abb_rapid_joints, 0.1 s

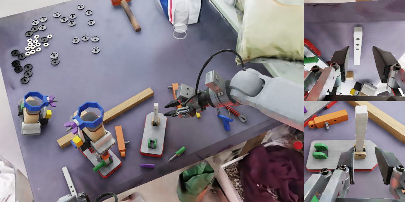R joints -4 33 -53 70 53 -5 -37, 598 -230 106, 42 64 -64, 83 -55 0, 31. L joints 17 -44 50 -112 71 -16 70, 457 155 59, 50 4 -87, -5 100 2, 36. Camera 107 52 1030, 50 -23 -84, -42 -91 0
T_ROB_R: MoveAbsJ [-3.9,33.3,-52.9,70.2,53.3,-5.2,-37.4], vmax, fine, tool0;
T_ROB_R: g_MoveTo 31.2;
T_ROB_L: MoveAbsJ [16.6,-43.6,50.3,-112.1,71.0,-16.2,70.1], vmax, fine, tool0;
T_ROB_L: g_MoveTo 36.3;

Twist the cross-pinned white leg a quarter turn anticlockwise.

T_ROB_R: MoveAbsJ [-6.7,27.0,-51.4,82.7,58.2,-9.4,-26.0], vmax, fine, tool0;
T_ROB_R: g_MoveTo 34.6;
T_ROB_L: g_MoveTo 34.8;
